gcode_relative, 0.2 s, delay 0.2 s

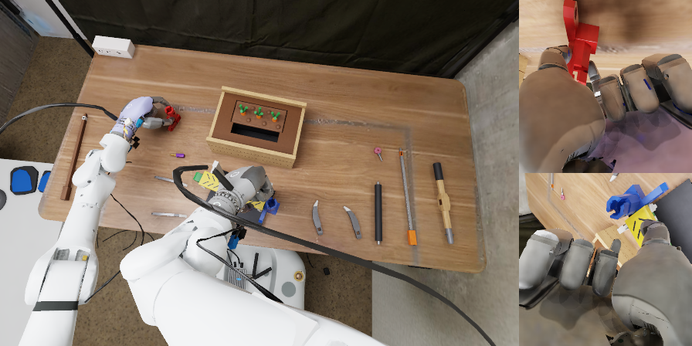R 454 -27 236, -14 -49 -86, -95 31 -2, 37, tips -65 -136 231, -61 -183 232, -30 -142 132, -10 -145 128, 10 -152 121. L 751 298 43, 22 -45 -86, 91 42 1, 25, tips -55 156 214, -55 192 217, -24 158 120, -4 160 116, 15 166 107. Camera 337 -46 882, 26 2 -96, 8 -100 0

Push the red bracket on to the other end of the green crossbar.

T1 G91 G1 X0.0 Y0.0 Z0.0 A0.0 B0.0 C0.0 S39.7
T2 G91 G1 X0.1 Y0.0 Z12.5 A0.0 B0.0 C0.0 S0.0
